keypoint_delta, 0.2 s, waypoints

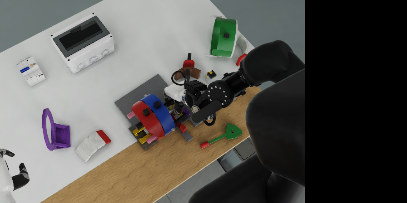R 64 1118 492, -48 75 -45, -58 11 81, 22, tips -110 116 151, -124 163 166, -106 114 121, -122 112 104, -143 110 95. L -343 882 246, 30 61 73, -66 -42 62, 26, tips 48 113 187, 51 175 197, 52 125 145, 71 130 131, 93 133 126. Camera 1173, 0 91 42, 100 0 0

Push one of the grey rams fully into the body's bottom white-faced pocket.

R497501497488501514512496479t500500500i500500500 L500500500497498503503502497t500500500i500500500
